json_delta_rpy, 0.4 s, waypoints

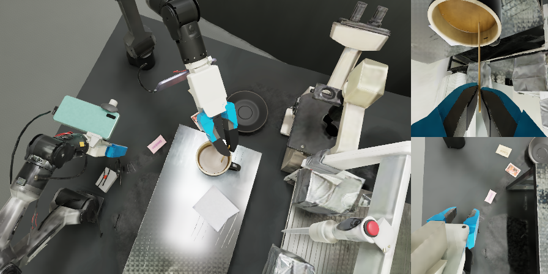R 30 -82 95, 4 33 -94, 99 -15 -1, 51. L 379 -56 306, 50 -63 -59, 72 68 -12, 2. Camera 372 -244 1014, -7 27 -96, 96 26 0

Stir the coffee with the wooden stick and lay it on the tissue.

{"right": {"position": {"x": 0.0, "y": -0.1, "z": 0.0}}, "left": {"position": {"x": -32.0, "y": -11.3, "z": -2.3}, "rotation": {"roll": 0.3, "pitch": 0.5, "yaw": 0.5}, "grip": 0.00}}
